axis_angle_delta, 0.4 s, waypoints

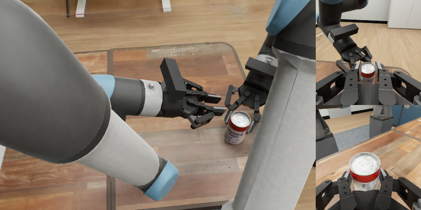R 397 -234 65, -71 54 -46, 61 79 0, 50. L 379 -147 181, 11 -91 -39, -99 -12 1, 27. Camera -37 30 740, 61 -6 -79, -10 -99 0

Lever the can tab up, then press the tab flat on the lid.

right position: -0.1 0.0 -0.6; rotation: 0.18 0.98 -0.04 0.2; gripper: 1.0
left position: -0.4 3.7 2.9; rotation: -0.66 -0.72 0.22 0.1; gripper: 7.9
